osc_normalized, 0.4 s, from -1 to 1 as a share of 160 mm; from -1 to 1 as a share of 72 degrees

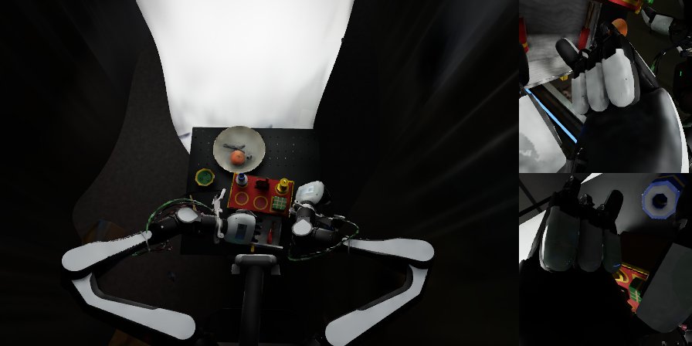R 374 -190 65, -1 -3 -100, -99 12 0, 58, tips 39 112 70, 43 32 80, 23 76 1, 39 72 -12, 53 71 -25. L 309 67 68, -8 0 -100, -15 -99 2, 33, tips 33 -102 76, 36 -46 84, 15 -76 10, 30 -76 -4, 44 -76 -15. Camera 64 6 1184, 37 0 -93, 3 -100 1

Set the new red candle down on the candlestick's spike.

[0.001, -0.005, -0.001, 0.002, -0.003, -0.001, -0.36, 0.000, 0.000, 0.000, 0.000, 0.000, 0.000, 0.000, 0.000, 0.000, 0.000, 0.000, 0.000, 0.000, 0.000, 0.000, 0.012, 0.004, -0.009, 0.003, -0.006, 0.010, 0.40, 0.001, 0.008, -0.002, 0.000, -0.008, -0.002, 0.000, 0.000, 0.000, 0.000, 0.000, 0.000, 0.000, 0.000, 0.000]
